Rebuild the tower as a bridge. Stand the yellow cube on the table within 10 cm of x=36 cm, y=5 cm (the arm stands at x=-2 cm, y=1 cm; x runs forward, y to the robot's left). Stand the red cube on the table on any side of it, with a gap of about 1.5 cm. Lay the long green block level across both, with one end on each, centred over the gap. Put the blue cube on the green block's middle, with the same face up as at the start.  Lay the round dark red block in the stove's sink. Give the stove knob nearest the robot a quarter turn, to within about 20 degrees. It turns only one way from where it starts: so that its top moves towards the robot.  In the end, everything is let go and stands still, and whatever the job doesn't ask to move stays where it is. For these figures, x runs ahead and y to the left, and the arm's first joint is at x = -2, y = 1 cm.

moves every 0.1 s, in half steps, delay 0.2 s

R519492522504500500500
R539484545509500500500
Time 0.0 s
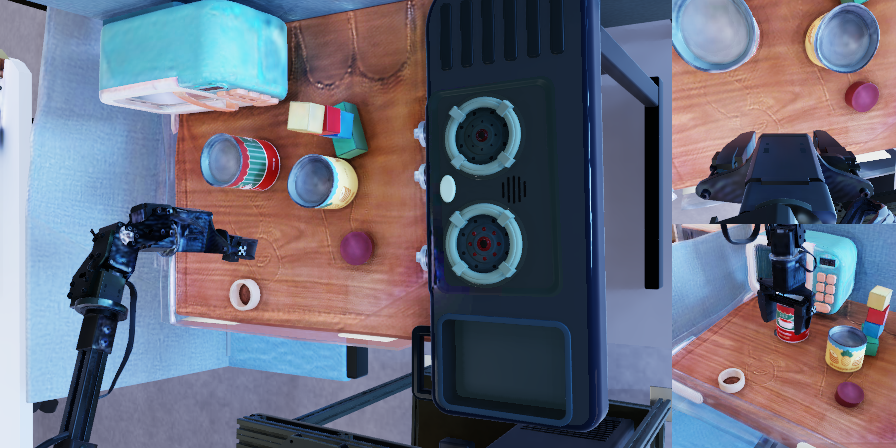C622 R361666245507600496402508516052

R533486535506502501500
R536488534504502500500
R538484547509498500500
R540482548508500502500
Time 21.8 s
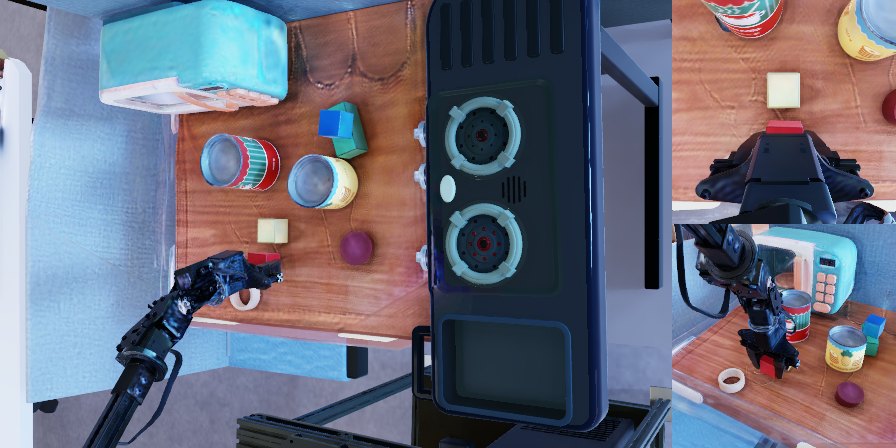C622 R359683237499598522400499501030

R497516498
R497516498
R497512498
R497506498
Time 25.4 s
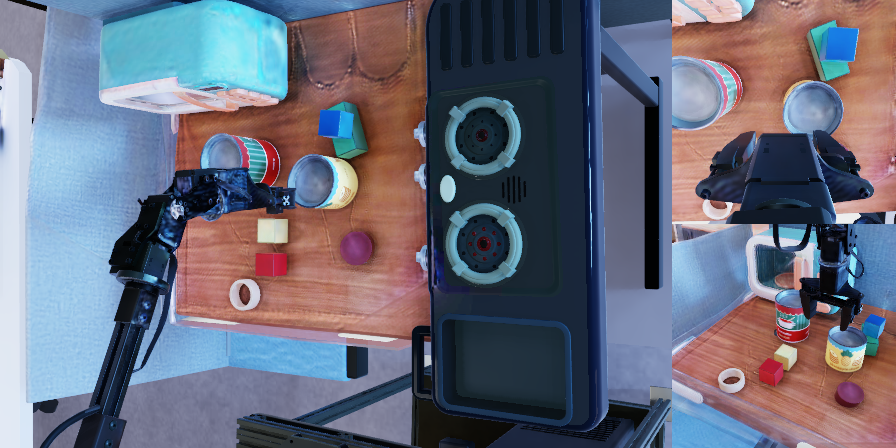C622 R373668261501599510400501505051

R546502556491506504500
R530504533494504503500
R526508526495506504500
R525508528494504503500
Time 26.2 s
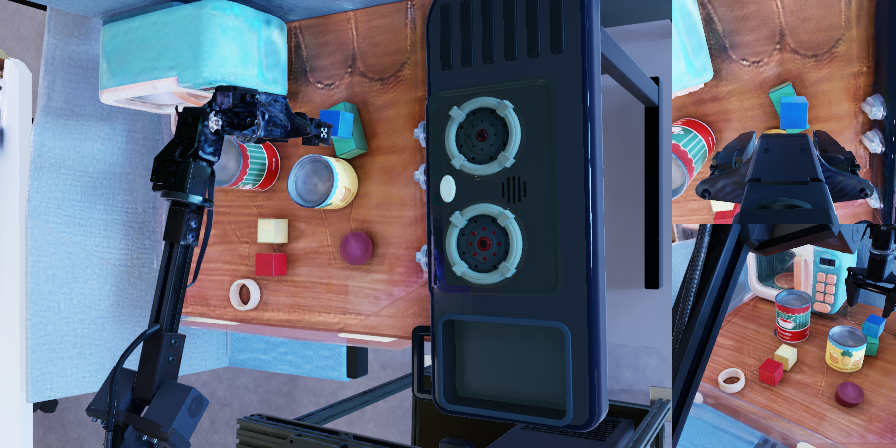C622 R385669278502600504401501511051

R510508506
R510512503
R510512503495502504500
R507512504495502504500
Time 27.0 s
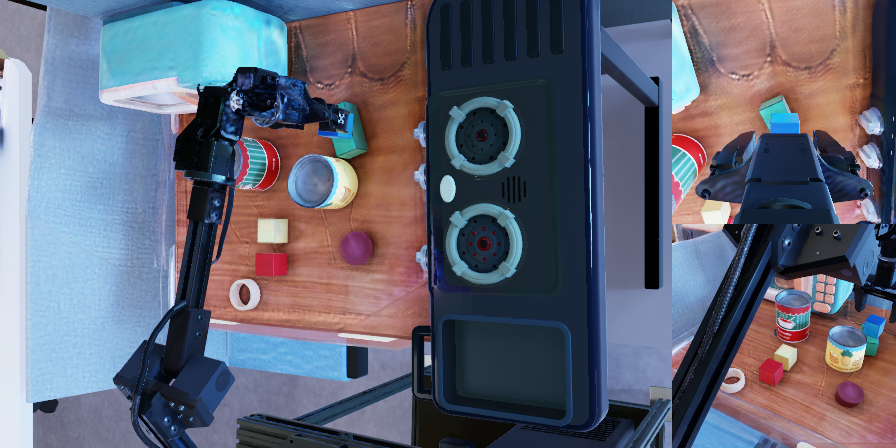C622 R387673281501600501401501511051

R504496498
R505496498
R504496498
R504496498
R504496498
R503496499
R503496499
R505496498
R504496498
R504496498
R504510498498502503500
R502520497498504503500
R502522497500504504500
R504524498500504504500
R503514499
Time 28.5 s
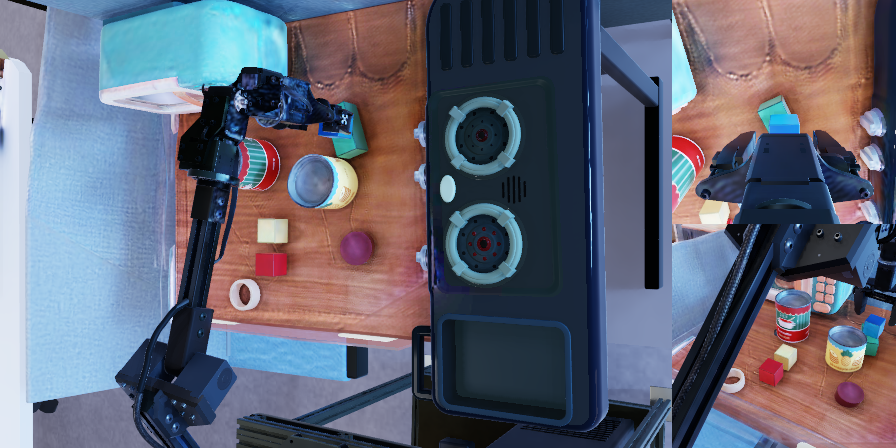C622 R387674281501600501401501511051

R505514498
R504514500
R505516498
R503518499
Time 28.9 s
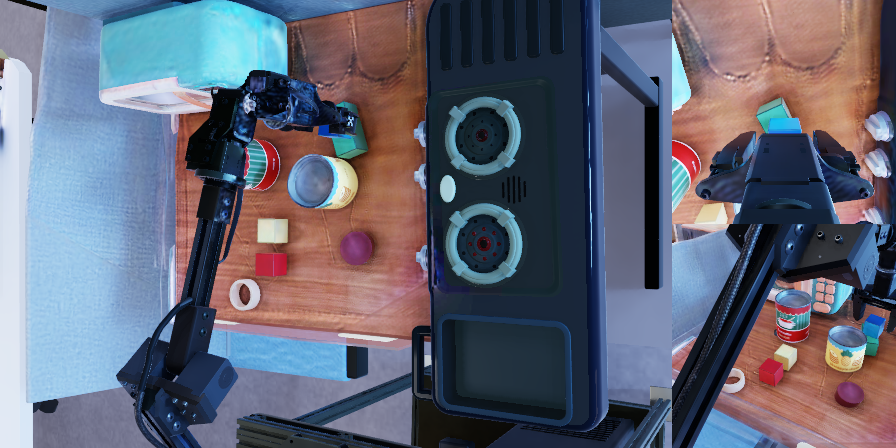C622 R387677281501600501401501511051

R504512498
R504504500500502504494
R504500500500502504494
R503498499500502504488
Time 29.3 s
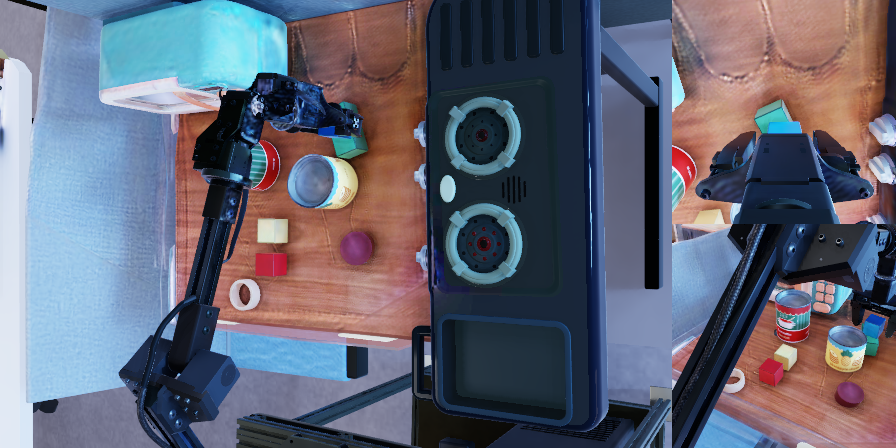C622 R387680280501600500401501512050

R503500499500502504488
R503500499500502504488
R504500500501504503488
R504500500501504503488
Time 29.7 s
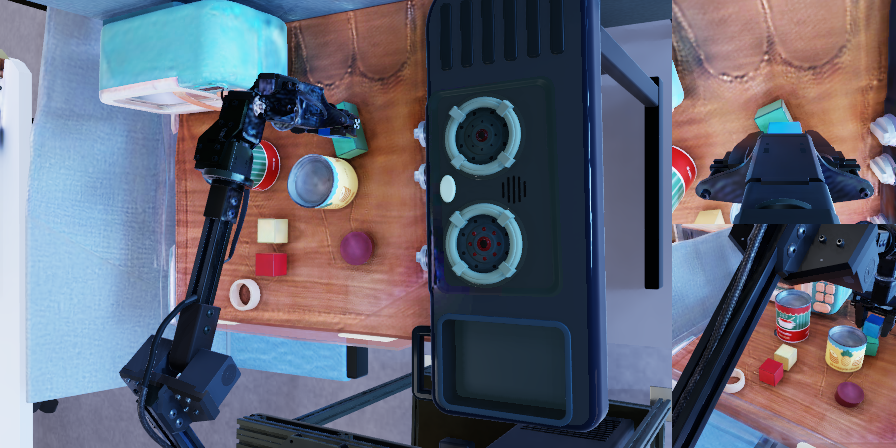C622 R387680280501600500401501512035

R504498500501502503488
R504498500501502503494
R506498501501502503494
R504500500501502503494
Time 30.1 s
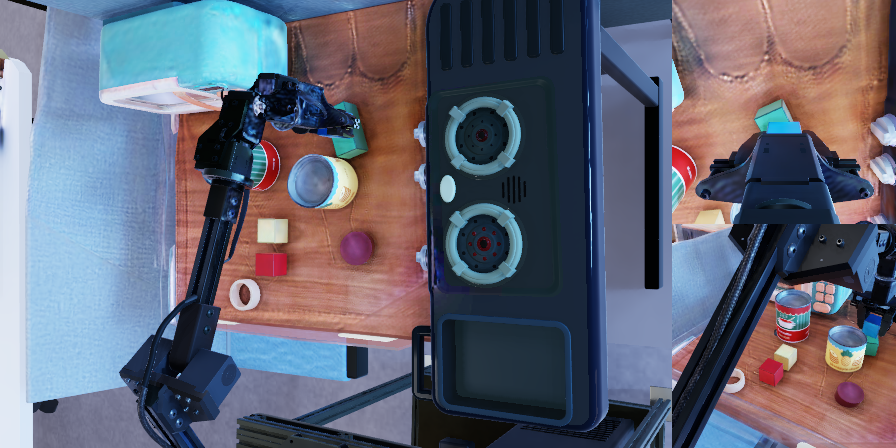C622 R387680280500600500401500512029

R503498499500502504504
R506498501
R504500500
hold
R505498498
R504498500
R504498500
hold
R504498500
R504500500
R505500498
R505500498
R504466500501502503500
R502432504503500502500
R500424484
R496430463
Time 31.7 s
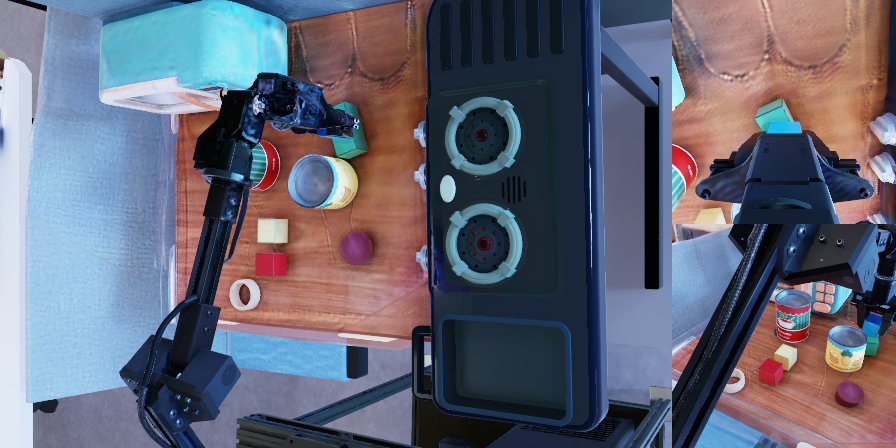C622 R387679280500600499401500512029

R491450442
R489472434503498502500
R486478428
R490480453
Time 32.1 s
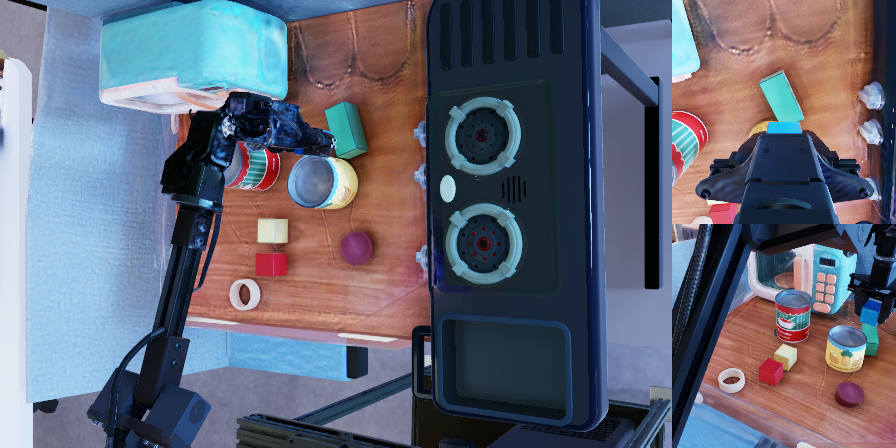C622 R386670272500600499401500512029

R490482453
R487488442
R486488428
R489486455
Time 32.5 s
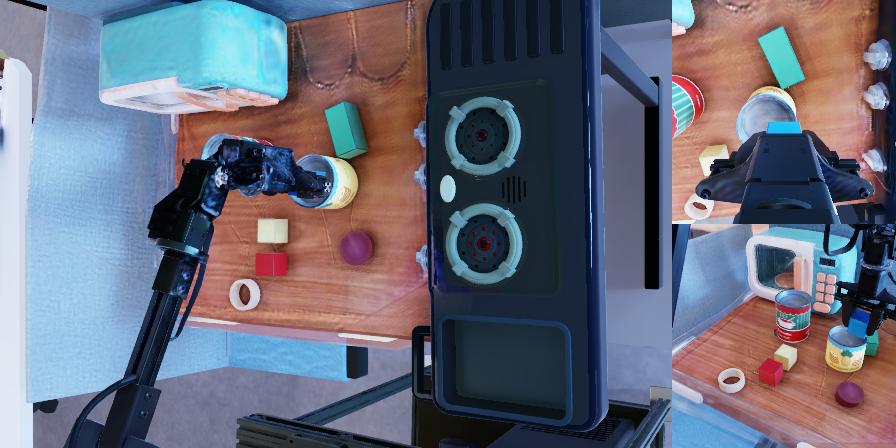C622 R385669260500600499401500512029

R491486456504498500500
R490490441
R487492426
R489488455
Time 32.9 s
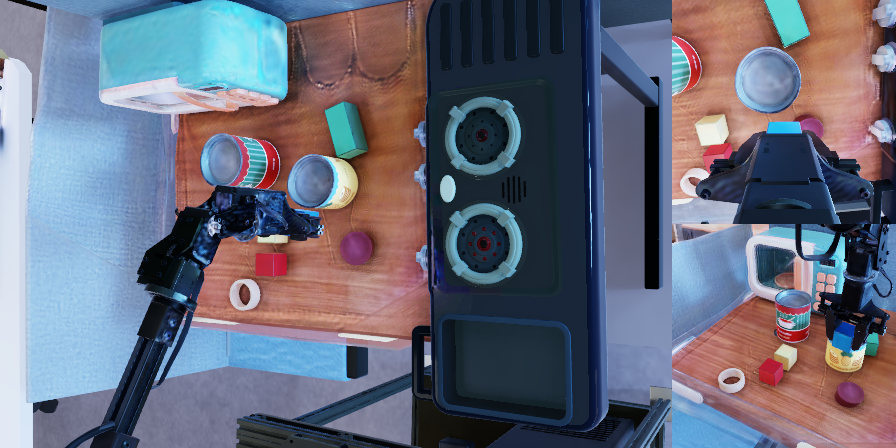C622 R383669249499600499401499511029

R490504457
R489520450
R487526438
R492534466
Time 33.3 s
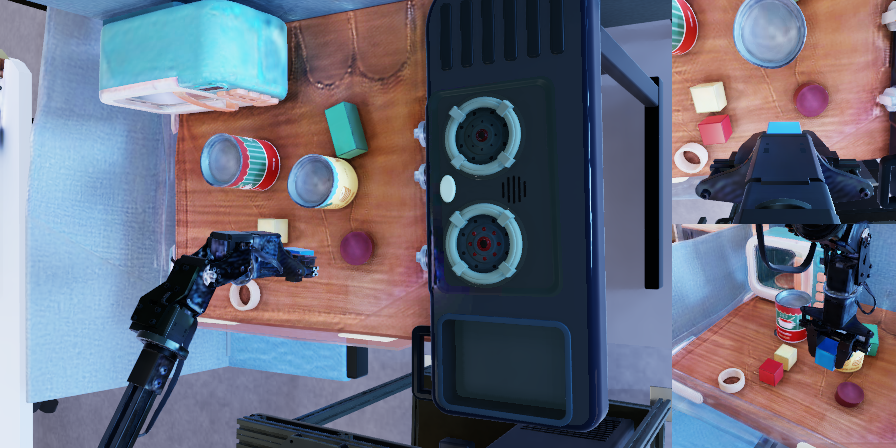C622 R381670238499600500401499511029

R495540488500500500500
R498542496
R498538495
R498532495
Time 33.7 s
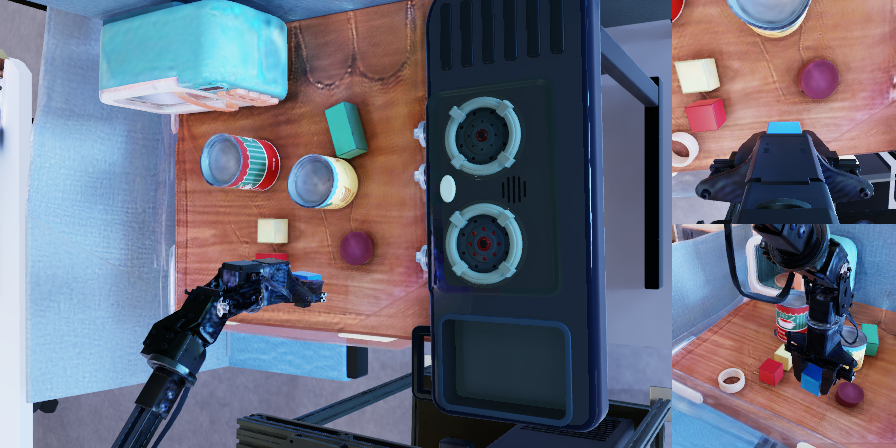C622 R380677232499600502401499511029

R499522497
R499518497
R500516500
R500518500
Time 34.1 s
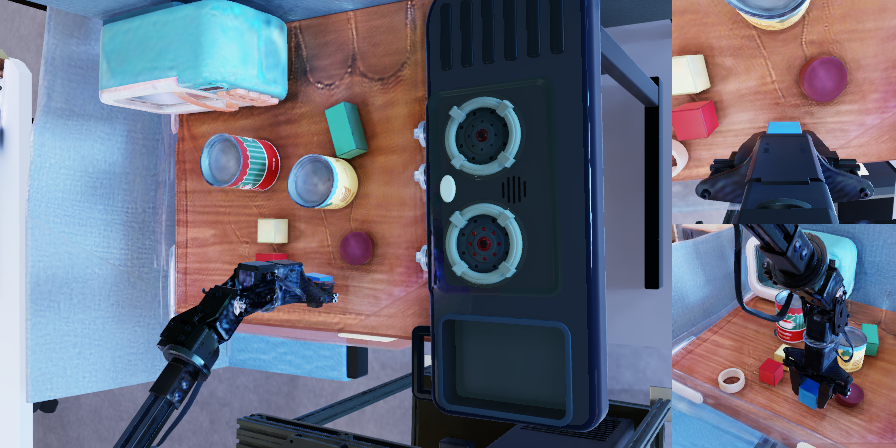C622 R379682232499600501401499511029

R498518499
R499518497
R499512497
R500506500
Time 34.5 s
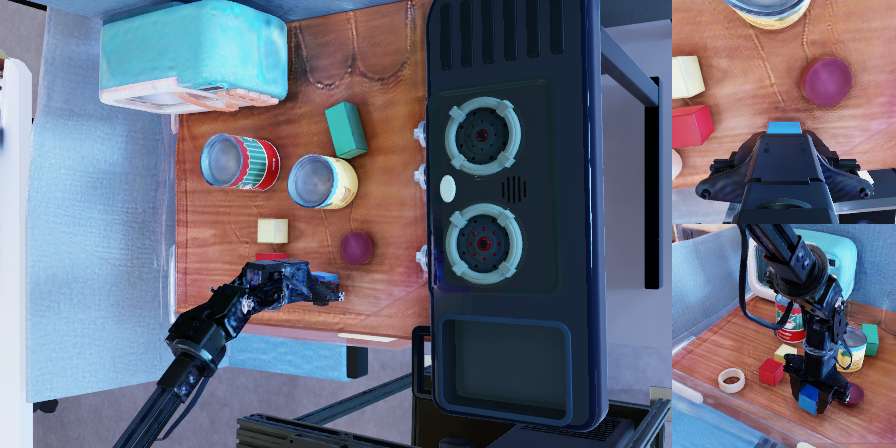C622 R380685232499600501401499511029

hold
hold
hold
hold
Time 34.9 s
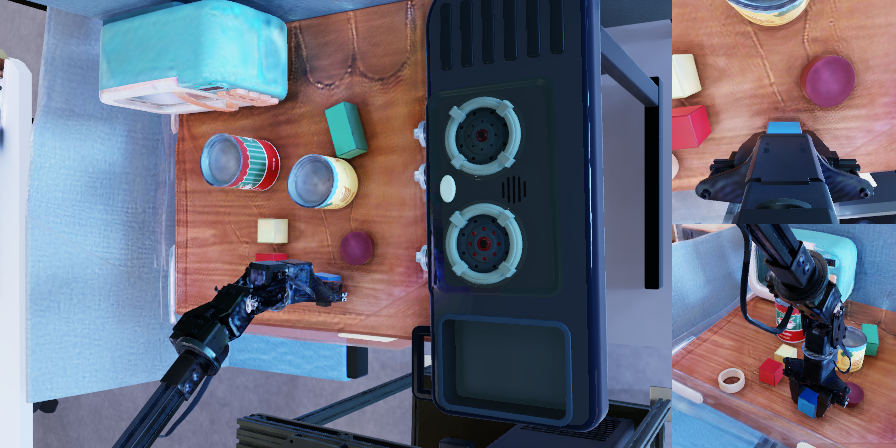C622 R380687231499600501401499511029

R500500500499500502524
R500500500499500502524
R500500500500500500516
hold
hold
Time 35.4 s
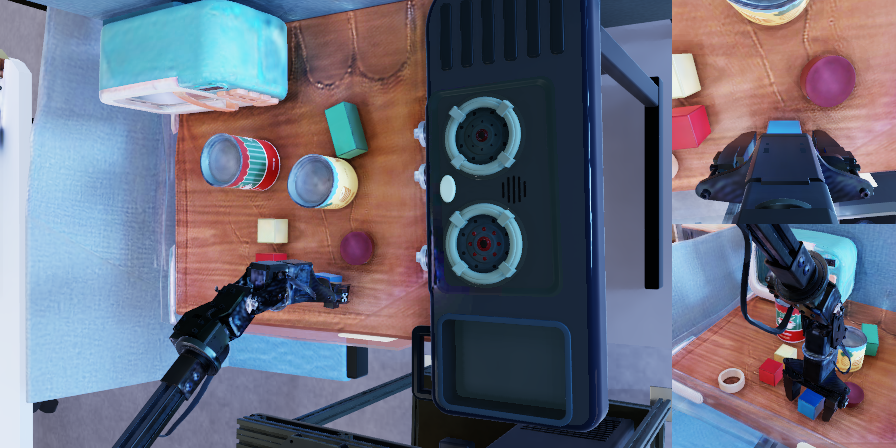C622 R380687231499600500401499511050

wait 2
R500470504
R501440507502500501500
R501424514502494501500
R504416525506488501500
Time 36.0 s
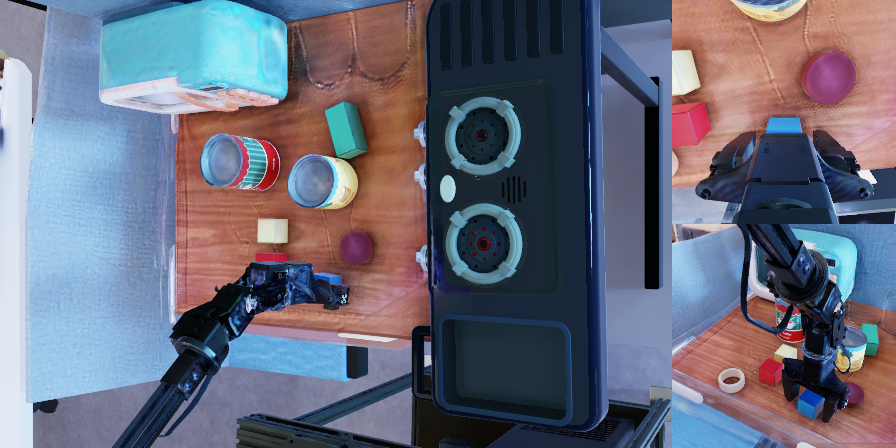C622 R379685231499600498401499511051

R509442549504488500500
R514468565502488501500
R515482566499490502500
R512498560495490502500
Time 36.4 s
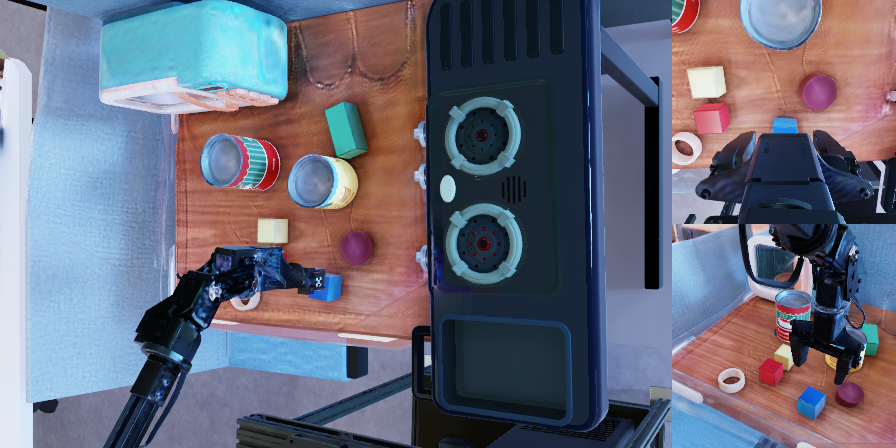C622 R380672238499600502400499503051

R515498566496490502500
R516500569496490502500
R515500571497490501500
R515498571497490501500
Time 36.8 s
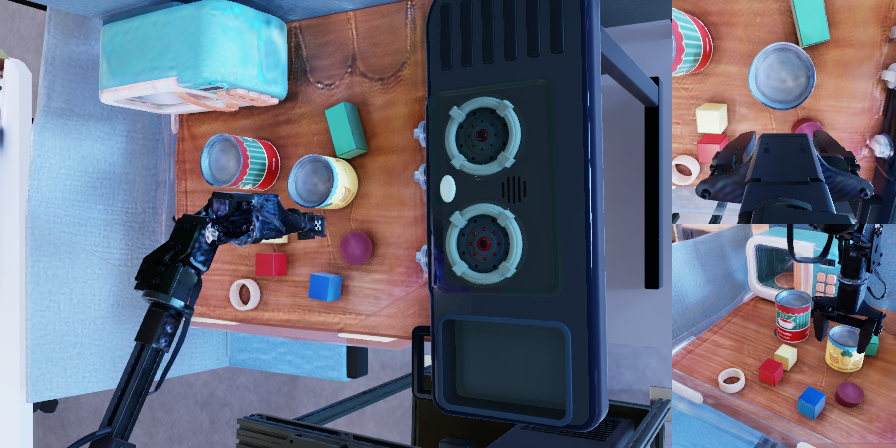C622 R382669252500600502400500493051

R514500568496488502500
R514504568496488502500
R513508570496490502500
R514508568496490502500
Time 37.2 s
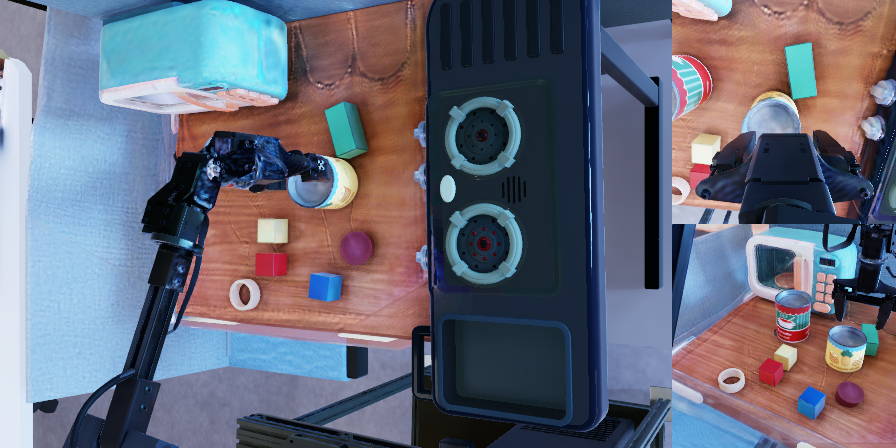C622 R384668267500600502401500484051

R512510539496494502500
R509532521498496503500
R510540515499494502500
R508536518501494503500
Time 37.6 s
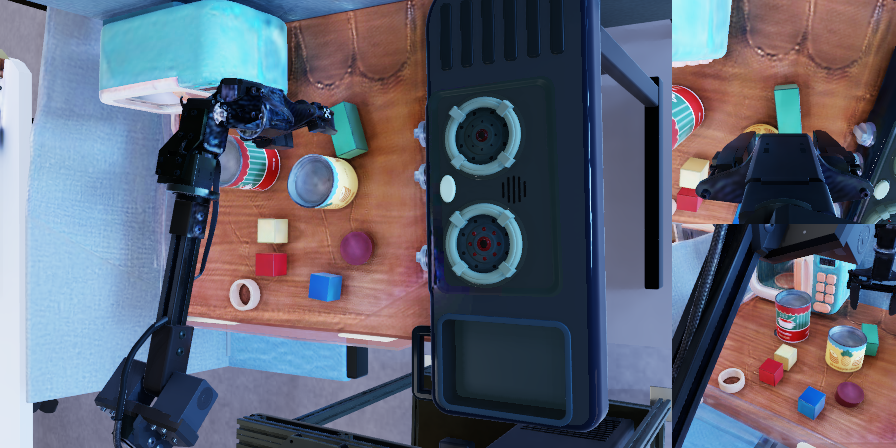C622 R386670278500600501403500477051

R506532517501496503500
R507522513
R504518505501498503500
R503516502
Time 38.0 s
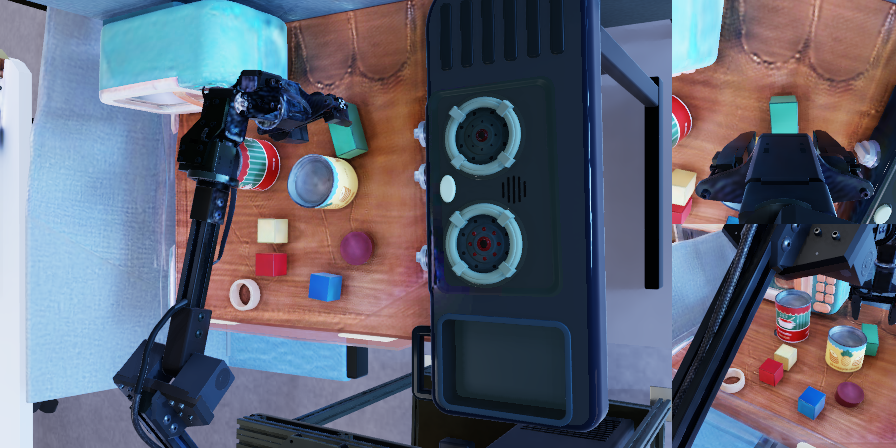C622 R386675280500600500404500473051

R504516500501498503500
R505516498
R505518496498498503500
R502516497
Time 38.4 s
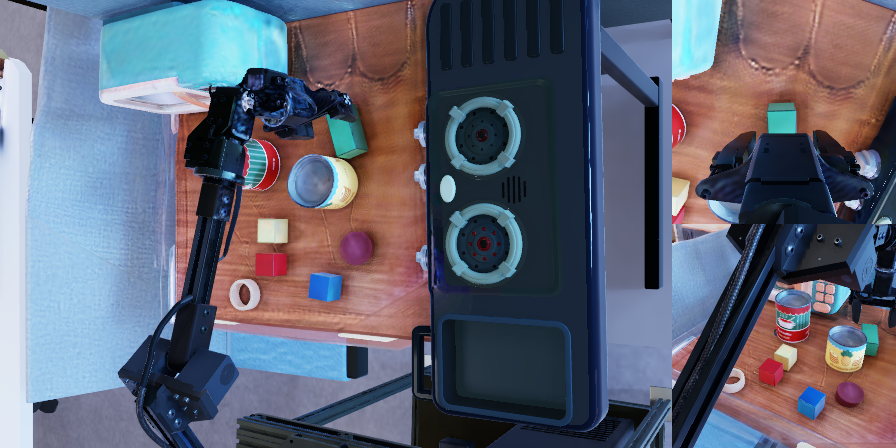C622 R386677281500600502404501471051

R505512496
R505508498
R504504498
hold
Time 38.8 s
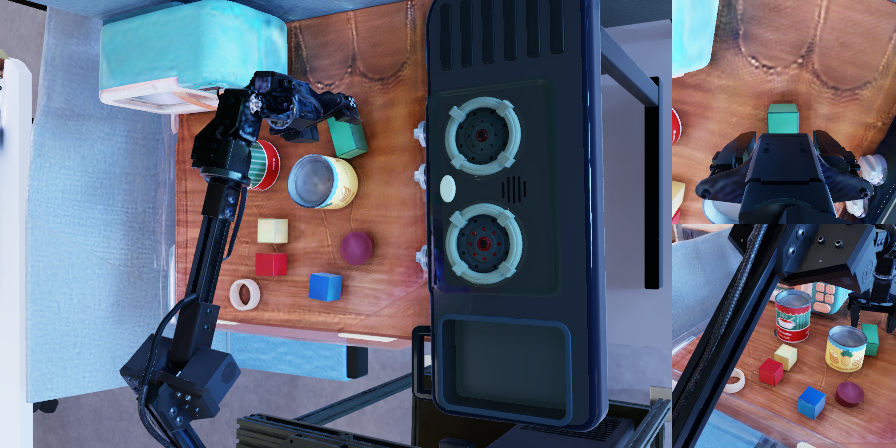C622 R386680281500600500405500470051

hold
R504500500
R504500500
R504500500
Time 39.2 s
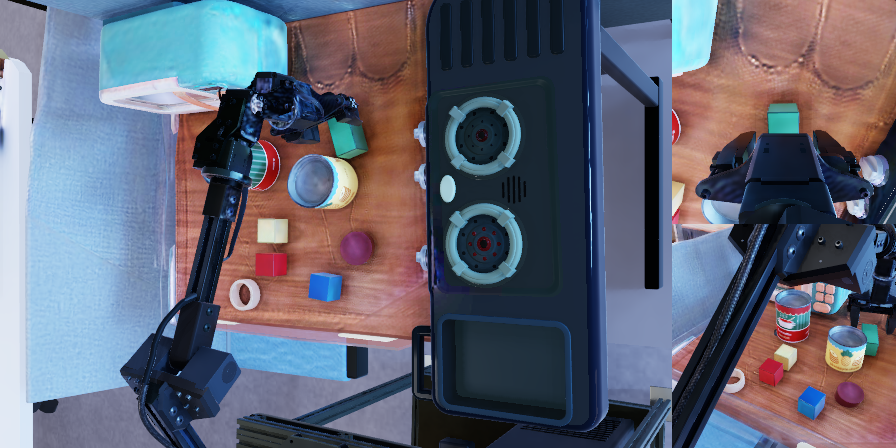C622 R386680281500600500405500470051

R504500500
hold
hold
hold
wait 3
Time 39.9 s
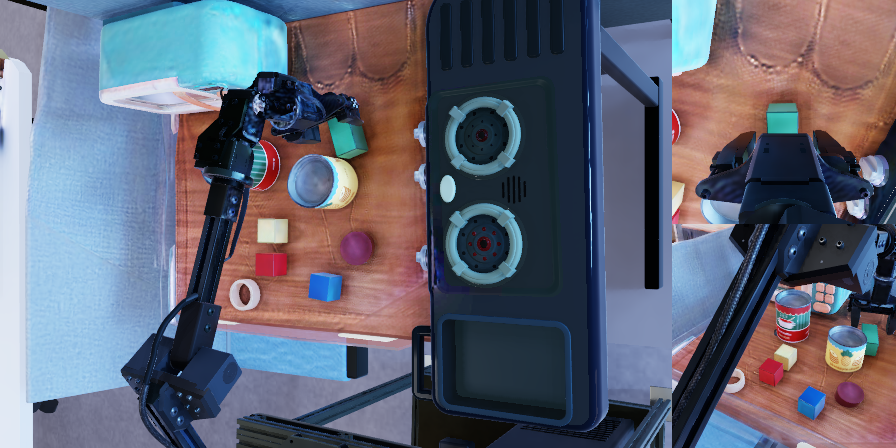C622 R387680281499600500405499470051

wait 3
R498510499499500497500
R496518500
R495522502
R494520499498498495500
